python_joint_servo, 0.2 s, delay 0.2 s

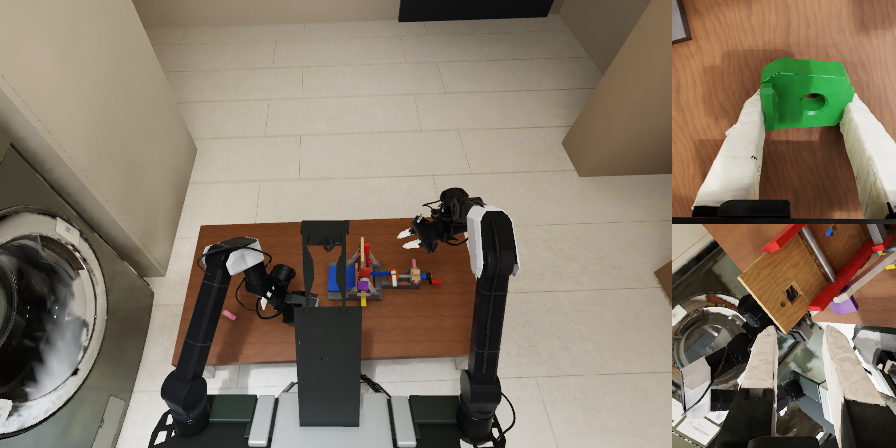R joints 0 100 -86 38 47 43, 401 -207 532, 13 72 -68, -58 -50 -64, 27. L joints -26 126 -50 -21 -22 81, 267 83 301, -10 -59 -80, -97 24 -5, 47. Camera -175 -26 1455, 57 1 -82, 0 -100 -2
right.servo_j([0.006, 1.737, -1.501, 0.659, 0.821, 0.750])
right.gripper.move(0.027)
left.servo_j([-0.449, 2.197, -0.878, -0.368, -0.375, 1.412])
left.gripper.move(0.047)

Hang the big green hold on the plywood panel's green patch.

left.servo_j([-0.448, 2.195, -0.870, -0.383, -0.373, 1.415])
left.gripper.move(0.001)
